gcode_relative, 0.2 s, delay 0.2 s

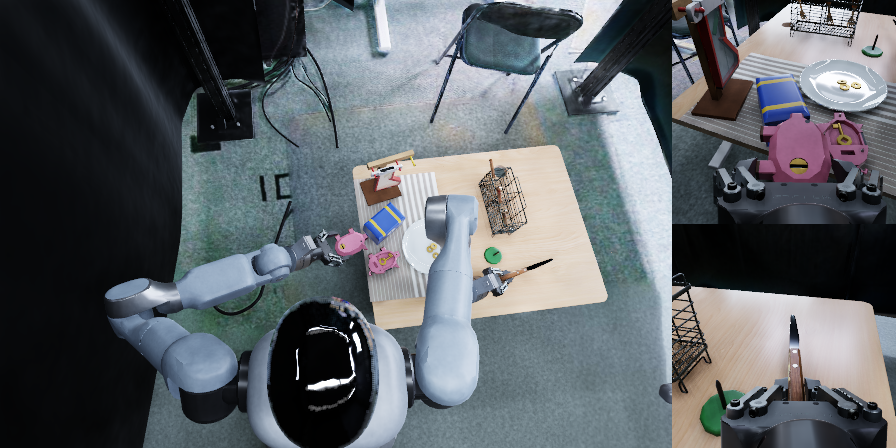R 282 -607 55, 28 -81 -52, -95 -32 -2, 17. L 382 -60 114, 34 -68 -65, -89 -45 1, 80. Camera 33 -9 1393, 31 -2 -95, -2 -100 1

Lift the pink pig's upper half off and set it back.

T1 G91 G1 X0.2 Y-0.4 Z-6.6 A0.0 B0.0 C0.0 S0.0
T2 G91 G1 X0.1 Y0.5 Z-0.4 A0.0 B0.0 C0.0 S39.4
